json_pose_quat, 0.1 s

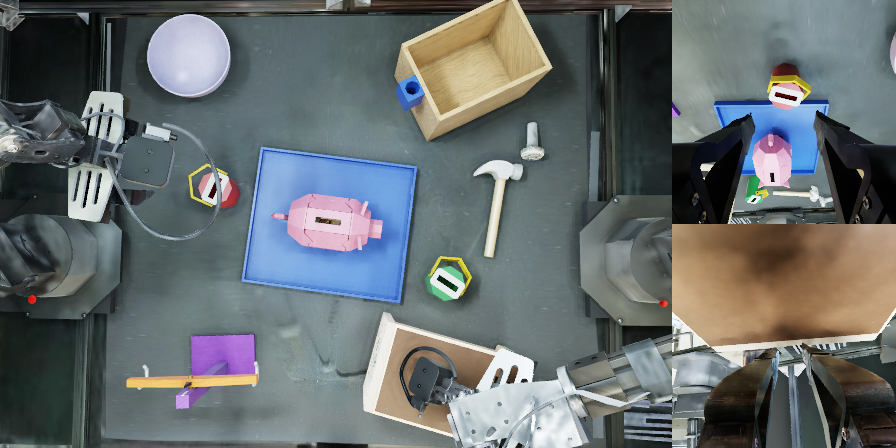R -204 -237 142, -19 -47 -86, 93 -36 -1, 16. L 113 264 182, -4 -26 -96, 99 -14 0, 47. Camera 0 -8 853, 7 3 -100, 1 -100 -3
{"right": {"position": [-0.204, -0.237, 0.142], "rotation": [0.143, 0.796, 0.546, -0.219], "gripper": 0.016}, "left": {"position": [0.113, 0.264, 0.182], "rotation": [0.088, 0.748, 0.650, -0.102], "gripper": 0.047}}

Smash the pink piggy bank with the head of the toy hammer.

{"right": {"position": [-0.201, -0.226, 0.136], "rotation": [0.142, 0.798, 0.545, -0.213]}, "left": {"rotation": [0.087, 0.748, 0.650, -0.102], "gripper": 0.045}}
